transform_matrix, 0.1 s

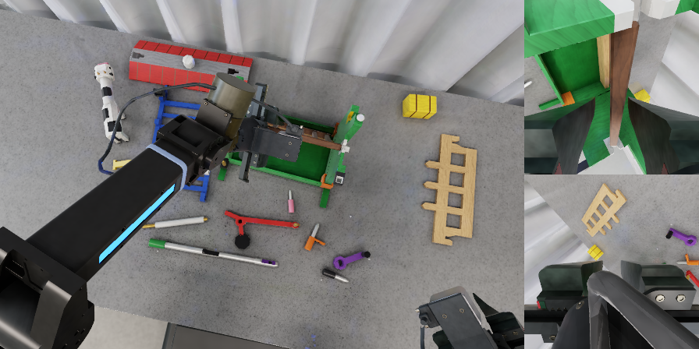R 289 -314 257, 64 -12 -75, -52 66 -55, 23. L 530 -7 132, 37 -52 -76, 88 -6 47, 34. Camera 311 -16 768, 21 3 -98, 18 -98 1
right matrix: -0.565 -0.516 0.644 0.289 -0.742 0.658 -0.124 -0.314 -0.360 -0.548 -0.755 0.257; gripper: 0.023
left matrix: 0.293 0.880 0.375 0.530 0.849 -0.059 -0.524 -0.007 -0.439 0.472 -0.765 0.132; gripper: 0.034

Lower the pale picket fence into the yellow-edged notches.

right matrix: -0.565 -0.517 0.643 0.289 -0.743 0.658 -0.124 -0.314 -0.359 -0.548 -0.756 0.257; gripper: 0.024
left matrix: 0.307 0.875 0.375 0.530 0.845 -0.069 -0.530 -0.009 -0.437 0.479 -0.761 0.135
